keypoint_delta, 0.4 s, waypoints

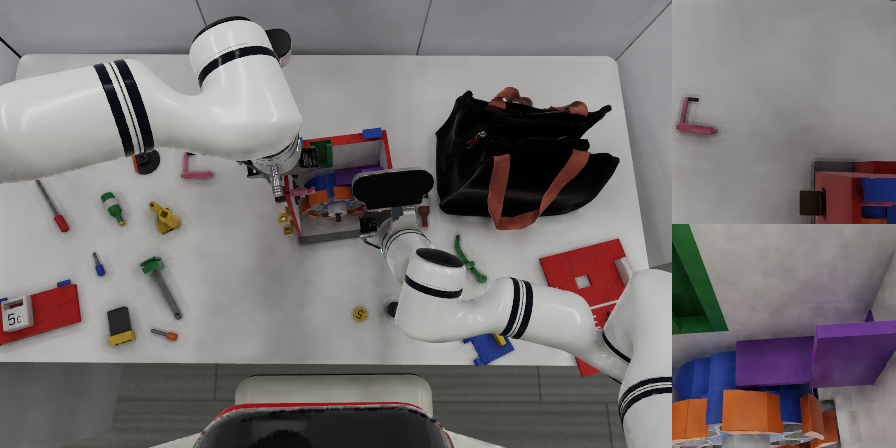R 74 784 225, -7 87 49, 99 0 14, 16. L -70 628 238, -1 99 17, 99 -1 14, 15. Camera 866, 0 97 25, 100 0 0

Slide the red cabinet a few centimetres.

R500501500506500500497500498 L499512503494500499503499500
